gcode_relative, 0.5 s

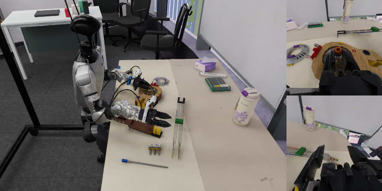R 375 -323 167, 97 -17 -16, -13 -96 25, 61. L 307 77 73, 95 -20 -26, -20 -98 0, 18. Camera 257 -963 768, 1 81 -59, 100 -2 0

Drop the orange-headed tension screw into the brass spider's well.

T1 G91 G1 X0.0 Y0.0 Z0.0 A0.0 B0.0 C0.0 S61.6
T2 G91 G1 X1.2 Y1.1 Z-0.6 A-0.3 B-0.4 C0.1 S3.4
